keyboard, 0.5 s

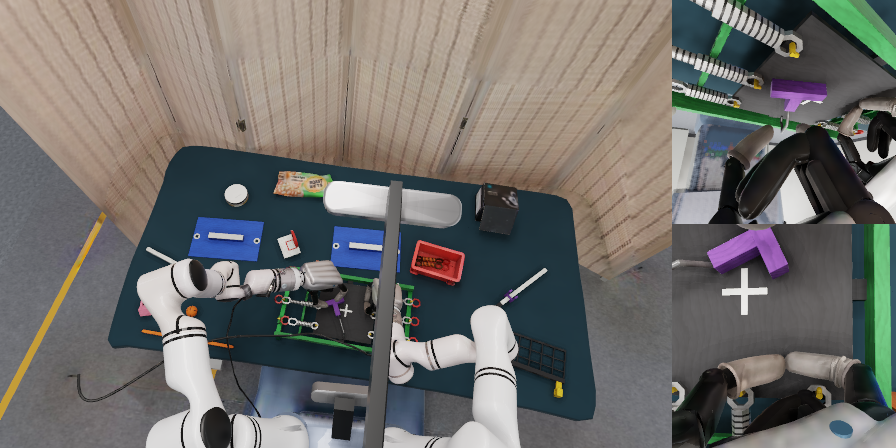R 108 1148 348, -39 92 -3, 16 10 98, 0, tips 15 98 106, 5 108 146, -8 77 94, -25 82 78, -43 75 77. L 7 1100 335, 32 70 -63, 89 -1 45, 23, tips 18 96 115, 44 117 141, 34 76 79, 51 74 70, 61 80 51. Camera 1205, 2 89 46, 100 -2 0

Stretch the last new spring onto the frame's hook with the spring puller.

R> x1 thumb 0 0 -1 L> d11 f3 w2 e8 z7
